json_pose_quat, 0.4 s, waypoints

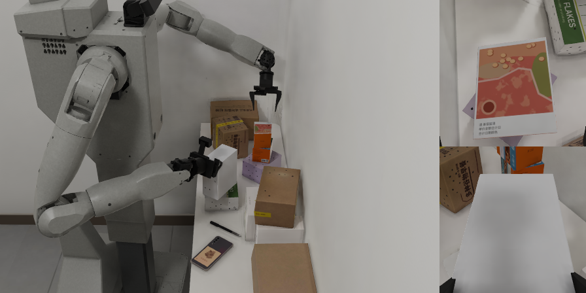R 327 29 270, 41 82 -39, 89 -45 -1, 65. L 509 397 297, 0 -65 -76, -100 1 0, 89. Camera 505 -1542 1421, -8 82 -56, 100 10 0
{"right": {"position": [0.327, 0.029, 0.270], "rotation": [0.291, -0.712, -0.435, -0.469], "gripper": 0.065}, "left": {"position": [0.509, 0.397, 0.297], "rotation": [0.244, 0.660, -0.668, 0.244], "gripper": 0.089}}

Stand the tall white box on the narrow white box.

{"right": {"position": [0.331, 0.079, 0.262], "rotation": [0.326, -0.679, -0.487, -0.442], "gripper": 0.055}, "left": {"gripper": 0.090}}
